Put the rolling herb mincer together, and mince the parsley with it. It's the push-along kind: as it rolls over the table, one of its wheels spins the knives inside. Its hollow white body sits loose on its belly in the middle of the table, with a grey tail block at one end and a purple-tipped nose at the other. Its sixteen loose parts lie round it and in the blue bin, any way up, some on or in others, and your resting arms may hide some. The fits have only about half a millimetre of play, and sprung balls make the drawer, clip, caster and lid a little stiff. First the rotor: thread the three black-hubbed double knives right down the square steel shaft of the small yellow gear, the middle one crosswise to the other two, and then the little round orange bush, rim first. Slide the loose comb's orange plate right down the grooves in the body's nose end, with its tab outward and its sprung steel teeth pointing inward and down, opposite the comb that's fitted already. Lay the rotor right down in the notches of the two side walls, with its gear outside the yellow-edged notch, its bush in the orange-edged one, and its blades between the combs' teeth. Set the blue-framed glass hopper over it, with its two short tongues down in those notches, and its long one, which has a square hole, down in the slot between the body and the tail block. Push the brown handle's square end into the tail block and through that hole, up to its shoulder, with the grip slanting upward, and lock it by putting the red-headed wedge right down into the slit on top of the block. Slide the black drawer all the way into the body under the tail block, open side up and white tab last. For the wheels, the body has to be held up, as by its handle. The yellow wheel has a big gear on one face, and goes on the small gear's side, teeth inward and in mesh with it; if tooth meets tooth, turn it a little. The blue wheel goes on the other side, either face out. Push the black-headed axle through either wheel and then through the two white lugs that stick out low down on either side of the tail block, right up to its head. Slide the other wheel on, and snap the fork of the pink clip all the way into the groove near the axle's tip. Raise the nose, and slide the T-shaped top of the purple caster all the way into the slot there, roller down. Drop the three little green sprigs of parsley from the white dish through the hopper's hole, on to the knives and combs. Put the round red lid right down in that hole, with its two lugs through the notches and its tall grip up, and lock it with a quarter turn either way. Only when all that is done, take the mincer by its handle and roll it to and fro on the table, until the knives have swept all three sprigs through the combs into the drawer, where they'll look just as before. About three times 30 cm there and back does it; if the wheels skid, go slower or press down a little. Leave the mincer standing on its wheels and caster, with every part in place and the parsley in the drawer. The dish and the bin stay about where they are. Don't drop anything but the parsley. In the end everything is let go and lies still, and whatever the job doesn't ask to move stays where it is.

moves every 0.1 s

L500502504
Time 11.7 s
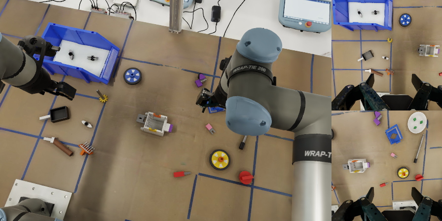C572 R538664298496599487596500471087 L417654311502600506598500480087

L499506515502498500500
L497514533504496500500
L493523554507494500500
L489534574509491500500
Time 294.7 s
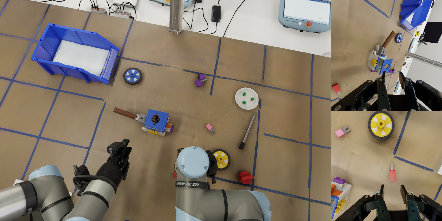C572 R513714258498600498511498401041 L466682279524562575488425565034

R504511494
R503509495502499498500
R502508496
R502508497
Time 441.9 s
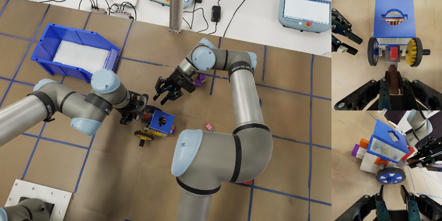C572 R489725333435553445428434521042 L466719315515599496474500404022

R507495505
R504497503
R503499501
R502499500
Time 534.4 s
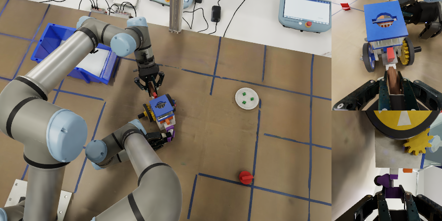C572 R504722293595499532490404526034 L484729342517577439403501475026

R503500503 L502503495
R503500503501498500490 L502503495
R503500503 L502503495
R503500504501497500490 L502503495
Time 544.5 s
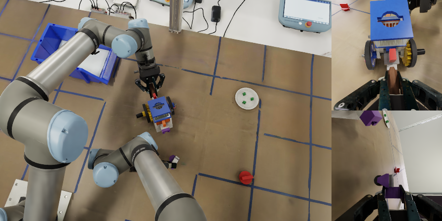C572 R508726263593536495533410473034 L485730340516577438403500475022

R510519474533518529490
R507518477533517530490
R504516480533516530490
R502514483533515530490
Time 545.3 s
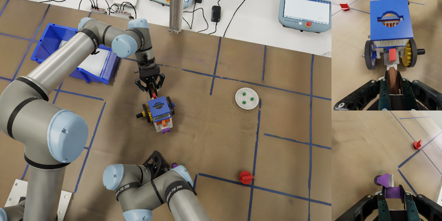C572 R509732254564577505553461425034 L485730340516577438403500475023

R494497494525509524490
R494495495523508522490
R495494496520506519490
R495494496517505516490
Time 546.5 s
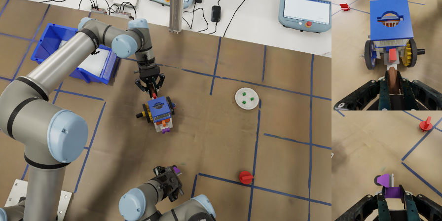C572 R507730252541588525551501414034 L485730340516577438403500475023

hold
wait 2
R500506500 L501500500499501500490
R500511500 L501500501499502500490
R500517500 L502500501499503500490
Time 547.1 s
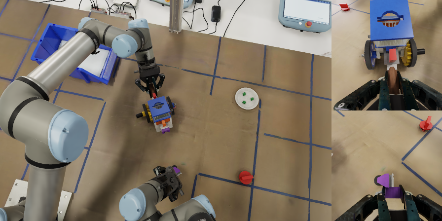C572 R507731252541587525551501414034 L485730341516576438403500476023

R500521500 L502499501499504500490
R500522500 L503499501500504500490
R500522500 L503499501500504500490
R500518500500500501490 L502499500500503500490
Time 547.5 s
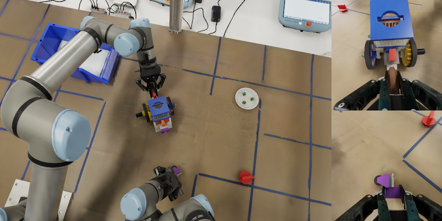C572 R507736252541587525551501414034 L485730341514576437402500479023

R500514500 L502499500500503500490
R499511500 L503499500499504500490
R499509500 L503499500499504500490
R499507500 L503499501499504500490
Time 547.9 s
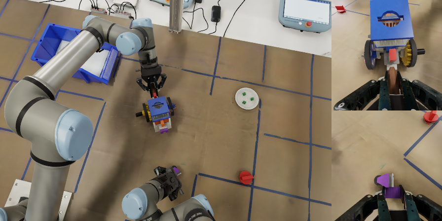C572 R507739252541588526551502414034 L486730341512576436402500482023

R500505500500500500514 L502499501499503500490
R500504500500500500506 L502499501
R500502500500500500506
R500502500500500500506
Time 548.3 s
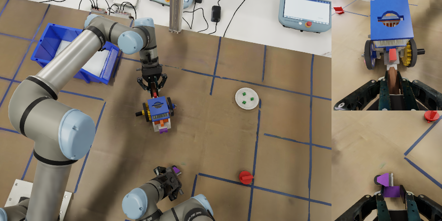C572 R507740252541588526551502414040 L486730341510575435401500484023

hold
hold
hold
hold
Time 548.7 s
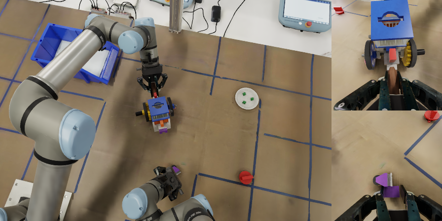C572 R507740252541588526551502414040 L486730341510575435401500484023

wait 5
R497498498
R495496496
R494496496
R493494497500500500513
R493492498500500500513
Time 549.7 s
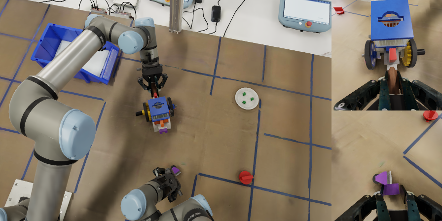C572 R506739251541588525551501414040 L486730341510575435401500484022

R494492498500500500513
R494491498500499500513
R494491498
R495492498
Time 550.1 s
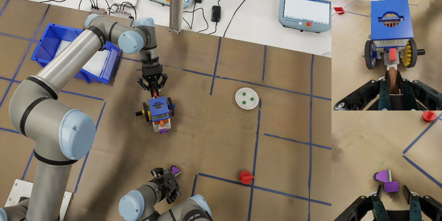C572 R505738250541588525551501414053 L486730341510575435401500484022

R495492499
R496494499
R497495500498500505500
R498495501495501510500
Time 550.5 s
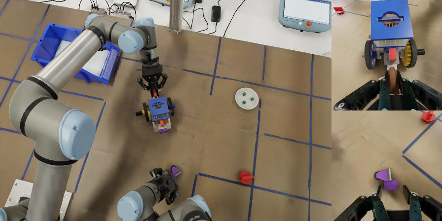C572 R504736250540588525551501414053 L486730341510575435401500484022

R499496501493501512500
R500496501492501514500
R501497501491500514500
R501497501491500514500
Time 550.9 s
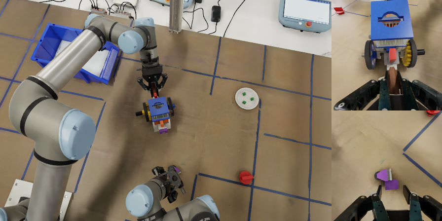C572 R504735250530594519551501414053 L486730341510575435401500484022

R501497501492500513500
R501497500493500513500
R501497500493500513500
R501497500492500514500
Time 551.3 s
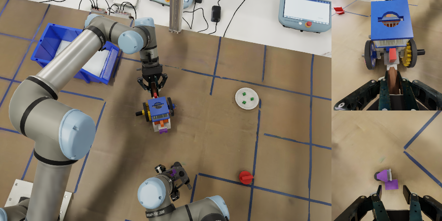C572 R504735250520597512550501414053 L486730341510575435401500484022

R501497501493500512500
R501497501492500513500
R500497501492500513500
R500496502492500514500
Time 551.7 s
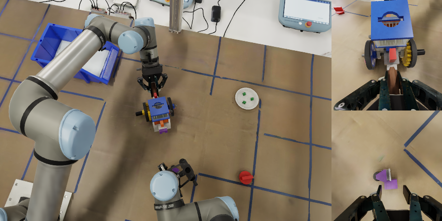C572 R505734250509599505550500414053 L486730341510575435401500484022

R500496502493500512500
R500497502495500509500
R500498502497500506500
R500498502499500503500
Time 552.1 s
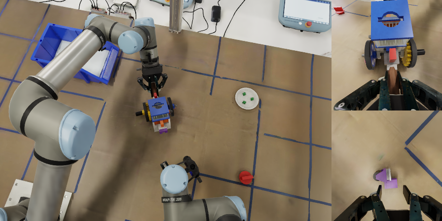C572 R505734250501600500550500413053 L486730341510575435401500484022

R500499502
R500499502
hold
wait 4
R501501501500495500500
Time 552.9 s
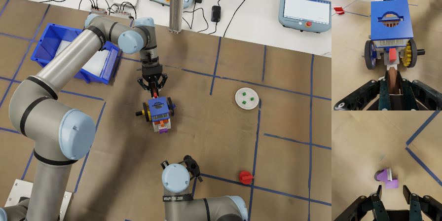C572 R505734251500600500550500414053 L486730341510575435401500484022

R502502502500490500500
R502508501500490500500
R502514501499492500500
R501514500499495500500
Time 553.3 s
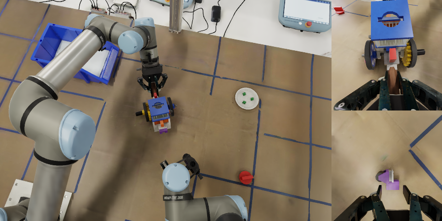C572 R505735252500600501556501417053 L486730341510575435401500484022

R501518498
R501520498
R501517498
R500514498
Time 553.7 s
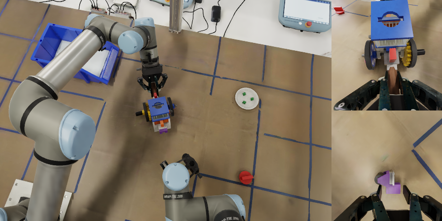C572 R505739252500600500558500418053 L486730341510575435401500484022

R500511498
R500509498
R500507498
R500506498500500500460
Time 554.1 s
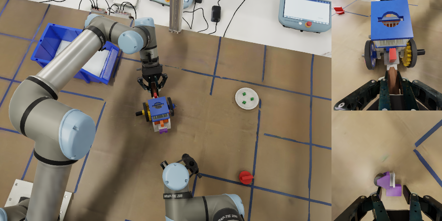C572 R505741252500600500558500418053 L486730341510575435401500484022

R500504497500500500460
R500503497500500500460
R500502497
R500502498499500500470
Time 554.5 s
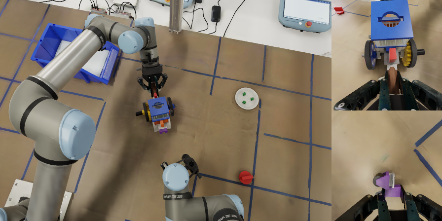C572 R505741252500600501558501418034 L486730341510575435401500484022

R500502498499500500474
R500502498499500500474
R500502498499500500474
R501501498
R501501498
R501501498
R501501498
R500499498
R500496498
R500490498
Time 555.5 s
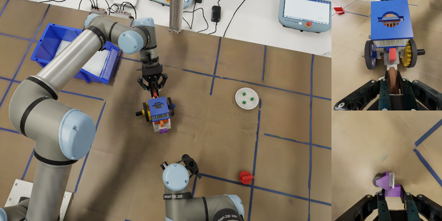C572 R505741251500600500558500418035 L486730341510575435401500484022

R500484499
R500479500
R500479500
R500477500
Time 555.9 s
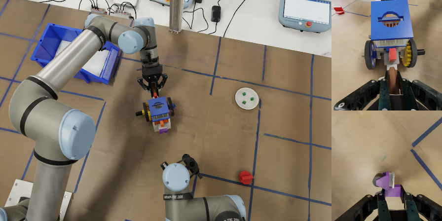C572 R505737251500600500558500418035 L486730341510575435401500484022

R500477500
R500476500
R500477500
R500482500
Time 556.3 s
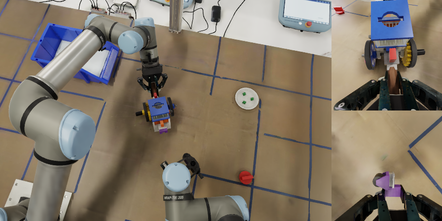C572 R505731251500600500558500418035 L486730341510575435401500484022

R500488500
R500493500
R500496500
R500498500
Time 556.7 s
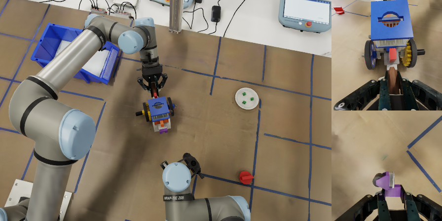C572 R505729251500600500558500418035 L486730341510575435401500484022

hold
hold
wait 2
R501501500499500499490
R503502498497500497490
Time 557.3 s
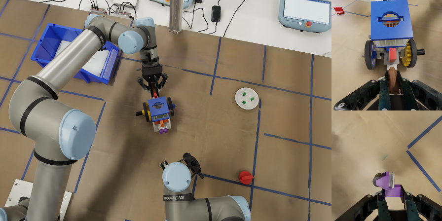C572 R505729251500600500558500418035 L486730341510575435401500484022

R506505495493499494490
R510507491488497490490
R514508487484496486490
R519508484479494481490
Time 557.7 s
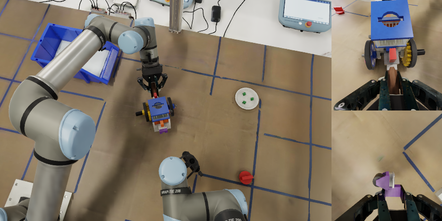C572 R508730249507599491559489420035 L486730341510575435401500484022

R523506483476491477490
R527502483473488473490
R530497485471485469490
R531490490469481465490
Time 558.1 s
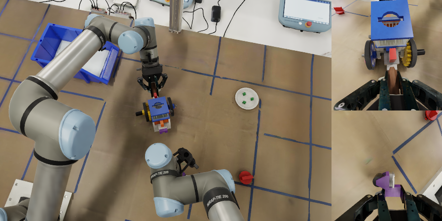C572 R514731245530591472560459431035 L486730341510575435401500484022

R530483497468478463490
R528477506468474461490
R523471517469470460490
R516468529470467460490
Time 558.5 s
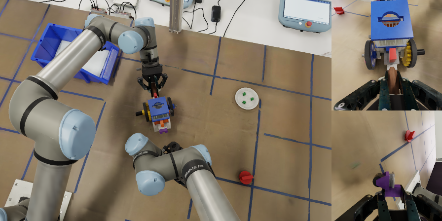C572 R521726246563567460552426458035 L486730341510575435401500484022

R508467540470464461490
R498468550471461463490
R487471558472460466490
R477477563473459469490
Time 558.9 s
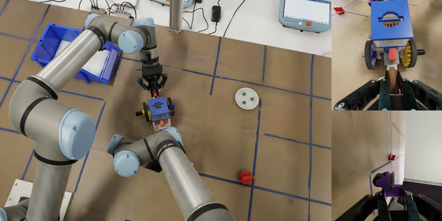C572 R522718256590534471533406492035 L486730341510575435401500484022

R468483565475460472490
R461490564477462475490
R457497560479465478490
R456502554481468482490
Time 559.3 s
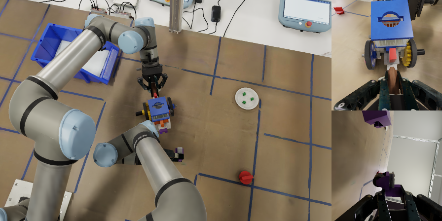C572 R514715272600509498510402519035 L486730341510575435401500484022

R458506546483473485490
R464508536486478489490
R472507526490484492490
R482506516494490495490
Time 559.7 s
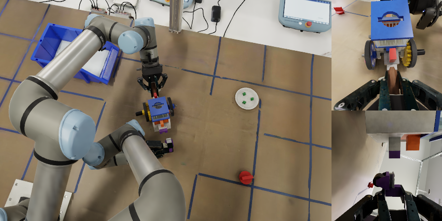C572 R505716281599500517495405531035 L486730341510575435401500484022

R489504509496494497490
R494503504498497499490
R497502501
R498501500
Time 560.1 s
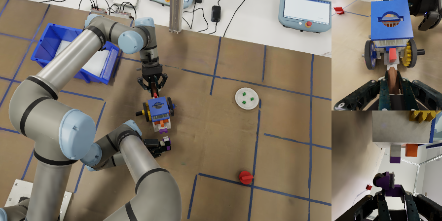C572 R503717283598499520492406533035 L486730341510575435401500484022

hold
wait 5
R500501502
R499502504
R498502506
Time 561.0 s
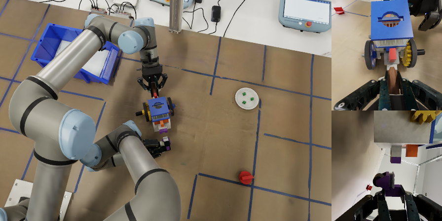C572 R503717283598499521492406533035 L486730341510575435401500484022

R498502507
R498502507
R498502507
R498502507
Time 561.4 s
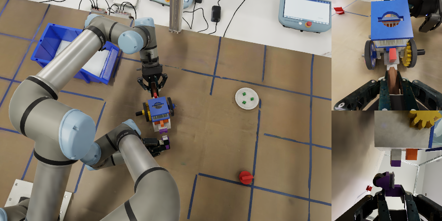C572 R502718284598499521492406533035 L486730341510575435401500484022

R499502505
R499501505
R499501505
R499501505
